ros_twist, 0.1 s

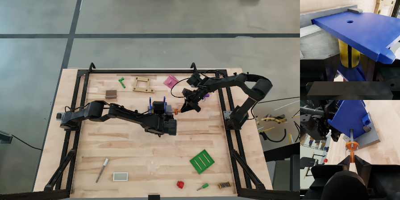R 72 -169 65, -54 68 -50, 70 4 -71, 11. L 57 -42 66, 67 -23 -71, 73 3 68, 35. Camera -302 28 1027, 42 -1 -91, 0 -100 1

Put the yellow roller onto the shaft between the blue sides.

right_twist: {linear: {x: -0.001, y: 0.035, z: 0.000}, angular: {x: 0.07, y: -0.01, z: 0.04}}
right_gripper: {position: 0.000}
left_twist: {linear: {x: 0.000, y: 0.000, z: 0.000}, angular: {x: 0.00, y: 0.00, z: 0.00}}
left_gripper: {position: 0.000}
